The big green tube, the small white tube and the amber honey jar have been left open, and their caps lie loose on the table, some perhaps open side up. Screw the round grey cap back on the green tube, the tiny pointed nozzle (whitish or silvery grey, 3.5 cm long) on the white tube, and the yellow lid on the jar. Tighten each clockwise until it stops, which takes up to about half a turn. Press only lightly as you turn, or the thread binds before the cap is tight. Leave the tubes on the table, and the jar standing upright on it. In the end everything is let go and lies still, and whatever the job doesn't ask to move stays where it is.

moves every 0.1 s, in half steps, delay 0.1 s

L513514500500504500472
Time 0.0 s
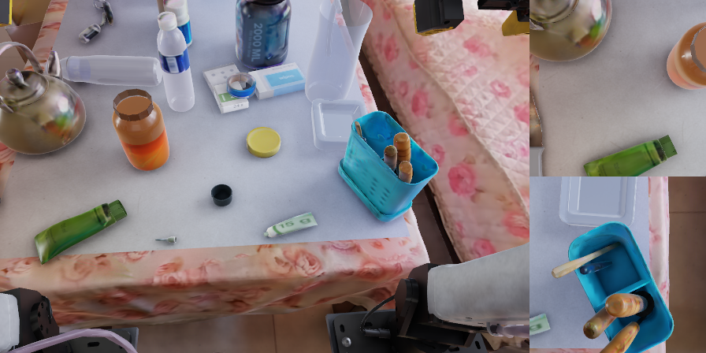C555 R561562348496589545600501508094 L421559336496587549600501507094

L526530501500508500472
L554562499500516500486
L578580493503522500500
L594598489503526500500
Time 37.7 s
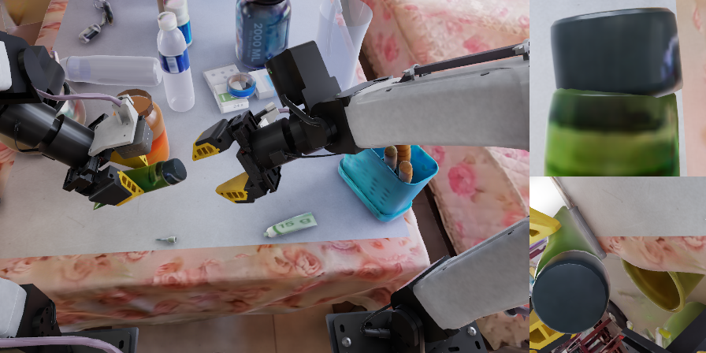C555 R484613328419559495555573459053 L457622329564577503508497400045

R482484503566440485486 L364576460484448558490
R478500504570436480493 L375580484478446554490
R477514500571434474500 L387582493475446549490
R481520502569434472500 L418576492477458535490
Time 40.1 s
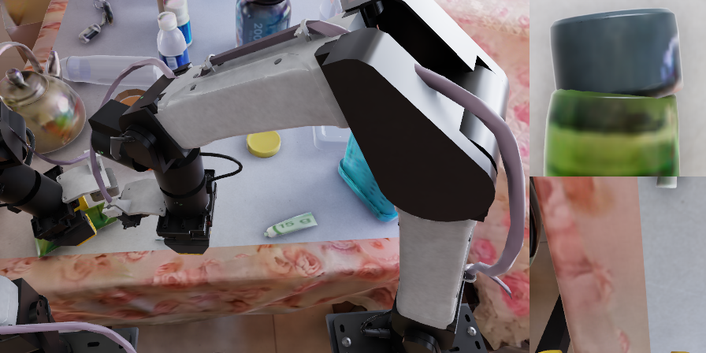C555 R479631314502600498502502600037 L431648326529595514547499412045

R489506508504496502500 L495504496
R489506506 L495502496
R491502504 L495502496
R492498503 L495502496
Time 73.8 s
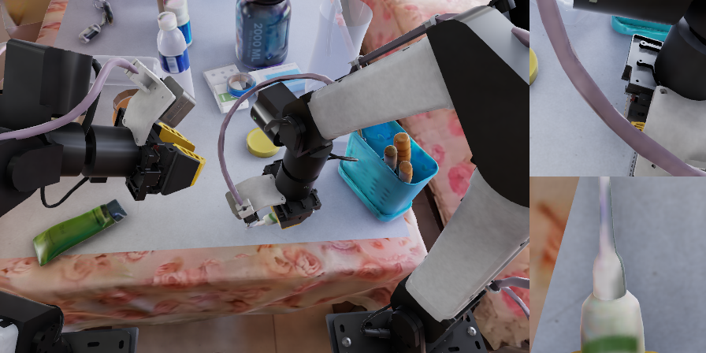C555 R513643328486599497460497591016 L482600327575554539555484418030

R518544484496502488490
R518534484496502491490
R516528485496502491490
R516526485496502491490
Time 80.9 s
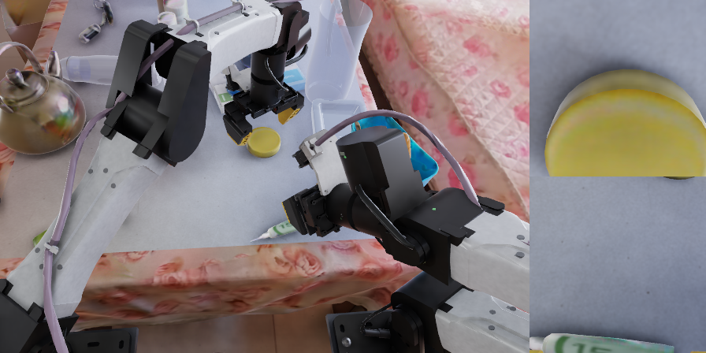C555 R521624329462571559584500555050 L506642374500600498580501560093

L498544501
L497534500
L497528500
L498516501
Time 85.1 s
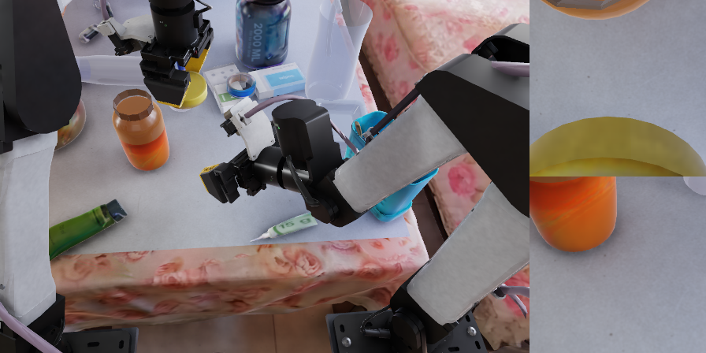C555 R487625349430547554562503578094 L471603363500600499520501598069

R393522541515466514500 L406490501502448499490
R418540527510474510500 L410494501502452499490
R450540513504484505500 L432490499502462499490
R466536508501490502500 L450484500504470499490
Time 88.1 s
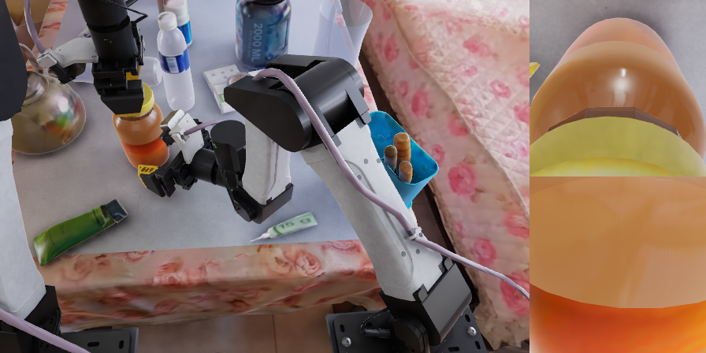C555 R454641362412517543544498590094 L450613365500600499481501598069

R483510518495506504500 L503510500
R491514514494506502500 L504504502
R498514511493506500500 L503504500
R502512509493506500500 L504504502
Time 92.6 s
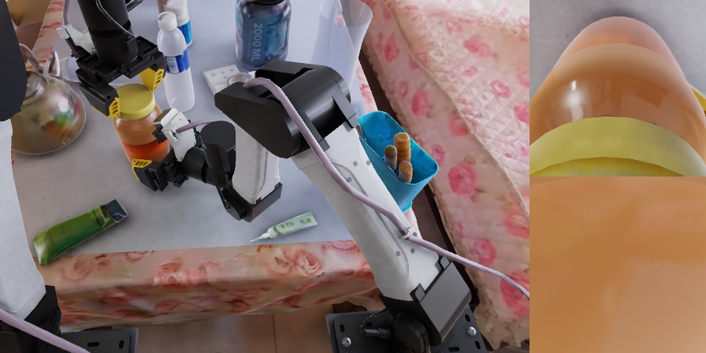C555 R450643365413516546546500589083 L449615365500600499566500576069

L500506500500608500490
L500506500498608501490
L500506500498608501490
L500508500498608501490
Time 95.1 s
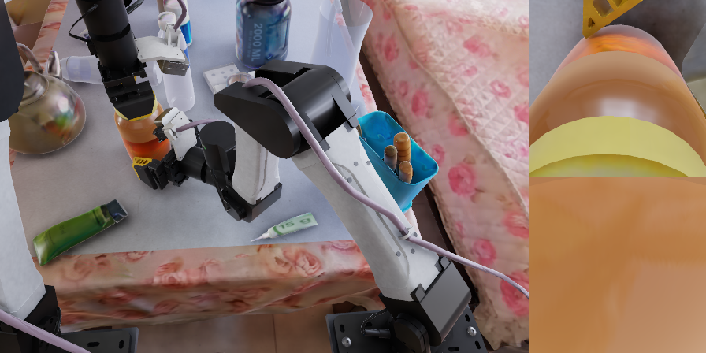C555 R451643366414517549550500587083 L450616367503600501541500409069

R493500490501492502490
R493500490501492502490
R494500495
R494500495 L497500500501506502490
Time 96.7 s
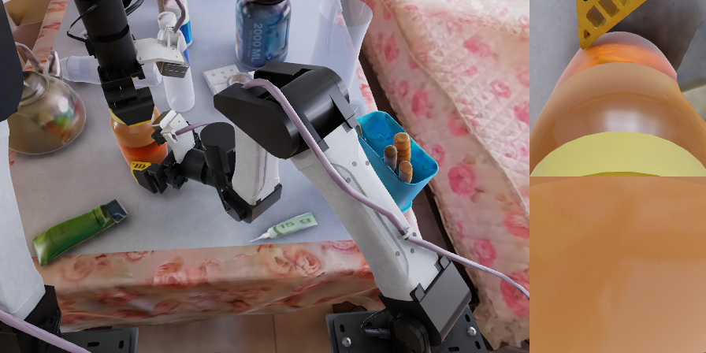C555 R450643364411516544544500590083 L449615366503600499539498408089

R506500511 L498428491507498500500
R504500509 L497430472507498500500
R504500509 L496422465512498499500
R505500506 L496428468514498499500
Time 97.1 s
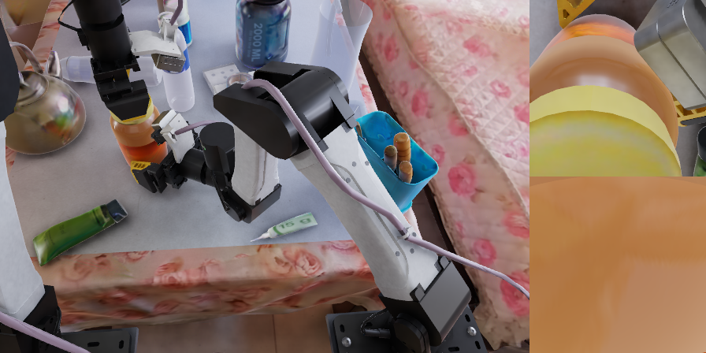C555 R450643364412516544545500589083 L449609362502600497539496408089

R504498505 L496448465509498498500
R502500503 L497472477
L499484483
L499486488
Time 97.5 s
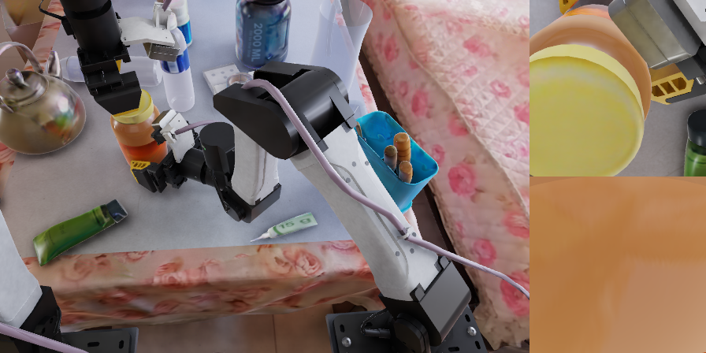C555 R450643364412516545545500589083 L449603359503600502539500408089

L500484490
L501482492
L501482492
L501484494
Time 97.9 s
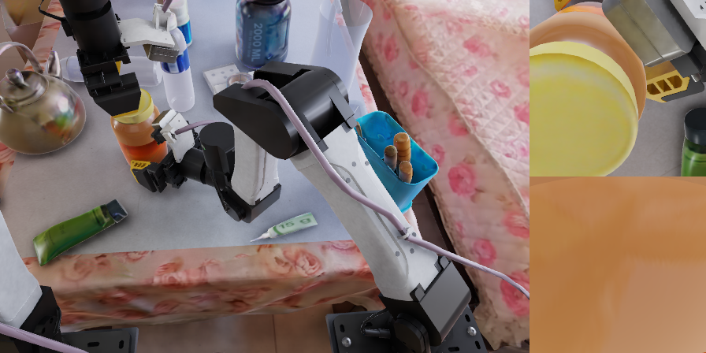C555 R450643365412516545545500589083 L449603358503600501539500408089

L499488496
L500496497
hold
hold
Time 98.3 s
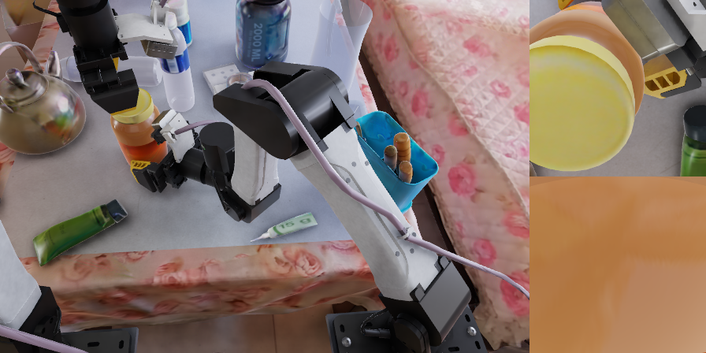C555 R450643365412516545545500589083 L448601358503600503539501408089

hold
R502500499499500498514
R500500500500500500513
R500498500500500500509
R499498496
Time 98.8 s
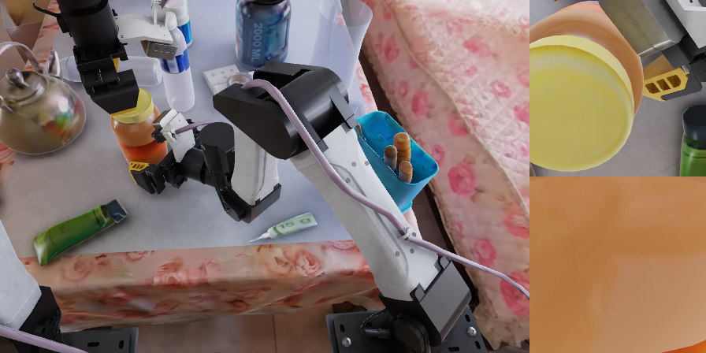C555 R450643365413516546547501588094 L448601358503600503539501408089

R498498494
R498496494
R499498496
R499498496
R499498496
R499498496
R508496494
R516494491500498497500
R528490481498498494500
R538478481
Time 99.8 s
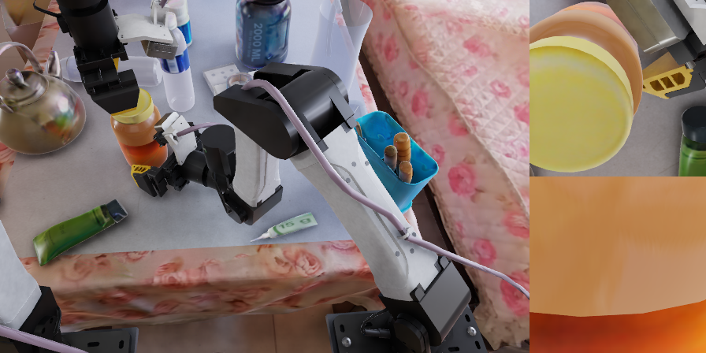C555 R452645363413518546547502588094 L449601358503600502540501408089

R543462485501498494500
R545456483501498492500
R547446479496498485500
R549440478495498481500
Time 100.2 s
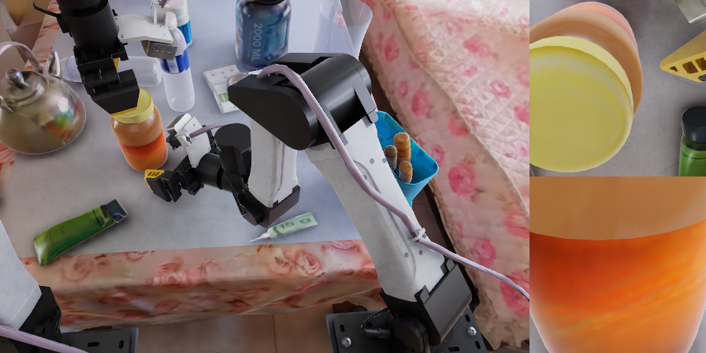C555 R459642360414526545547503588094 L449601358503600502540501408089

R541438484498498484500
R532444489502498489500
R520468493502498493500
R511484494
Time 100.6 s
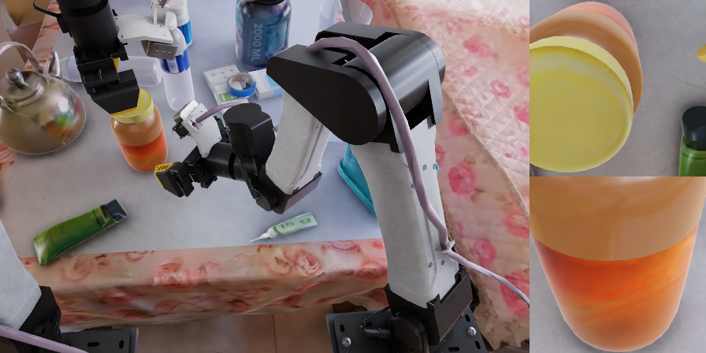C555 R465634357417535543547502588094 L449601358503600502540501408089

R508496497
R508496497
R506494498
R504494499
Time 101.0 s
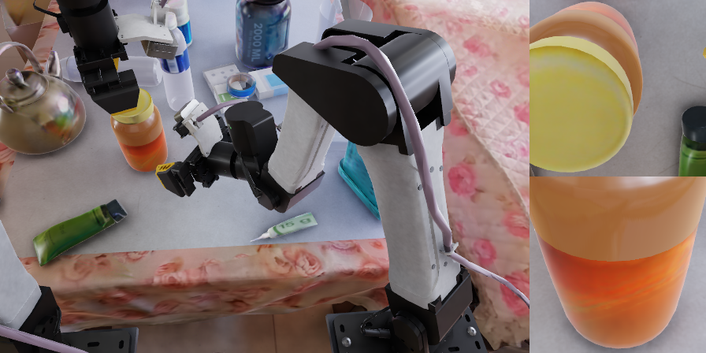C555 R466634356417536543547501588094 L449601358503600502540501408089

R503494500
R503496500
hold
hold
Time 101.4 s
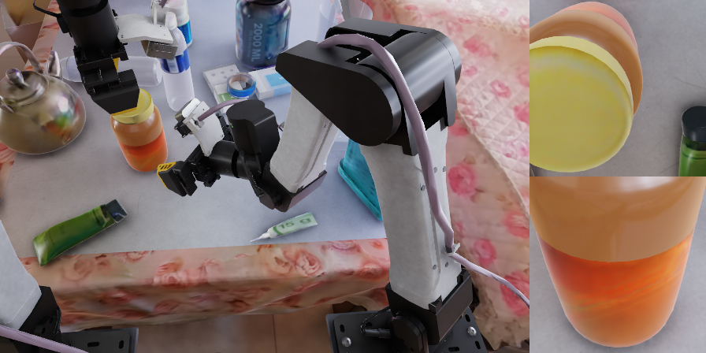C555 R466633356417536543546501589094 L449601358503600502540501408089

hold
hold
hold
hold
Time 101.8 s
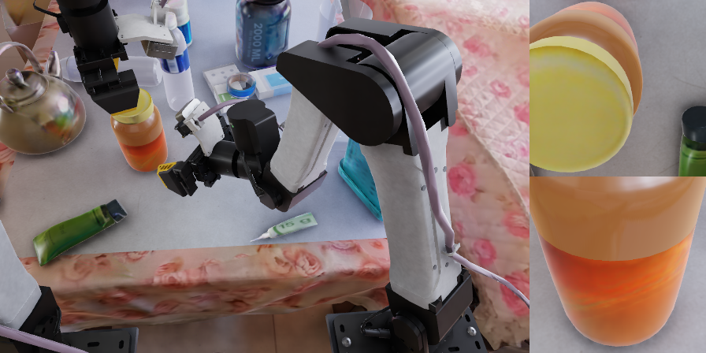C555 R467633356417536543546501589094 L449601358503600502540501408089

hold
hold
hold
hold
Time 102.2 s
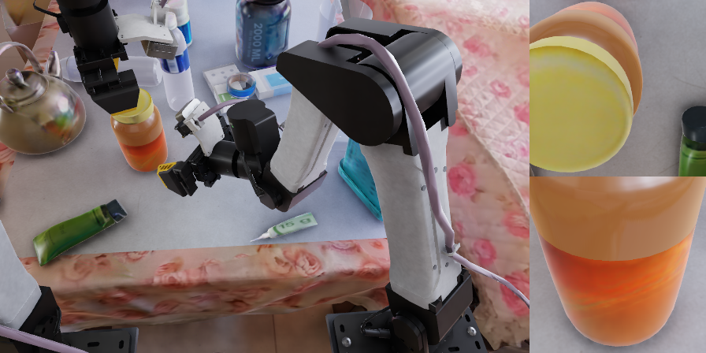C555 R467633356417536543546501589094 L449601358503600502540501408089

hold
hold
hold
hold
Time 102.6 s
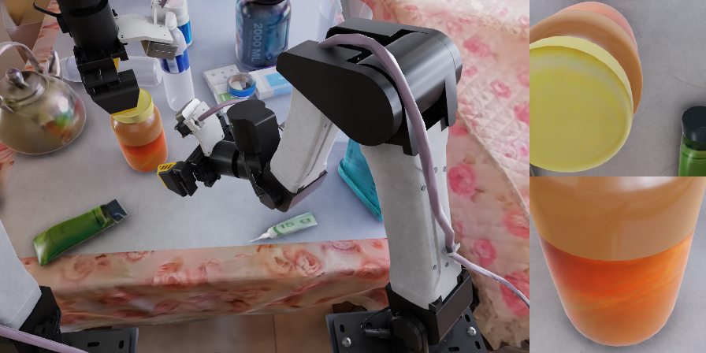C555 R467633356417536543546501589094 L449601358503600502540501408089

done
